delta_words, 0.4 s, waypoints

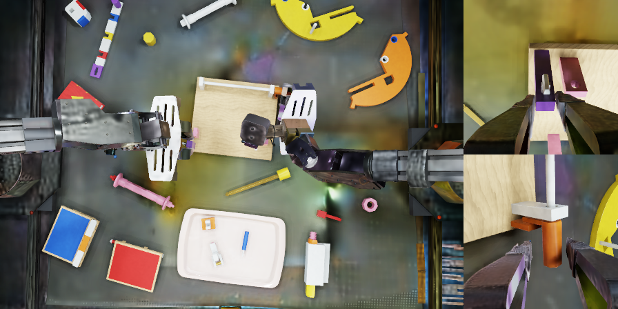R 107 799 162, -17 70 70, 8 -69 72, 26. L -91 775 56, 26 97 -1, 4 0 100, 15. Camera 846, -1 100 4, 100 1 0

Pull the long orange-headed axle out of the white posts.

R right 1 down 1 away 1 tipaway 0 close 3 L tipaway 0 close 15
